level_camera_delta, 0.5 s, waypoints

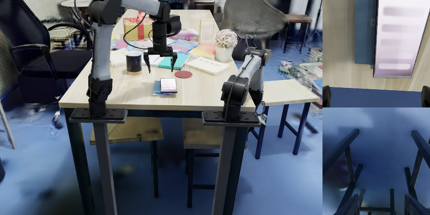R 441 885 1283, -13 99 9, -2 9 -100, 46. L -3 469 1140, 3 100 -7, 100 -3 6, 91. Camera 580, 0 50 87, 100 0 0

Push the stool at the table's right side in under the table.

R475500496500497507499 L520511518507503504501
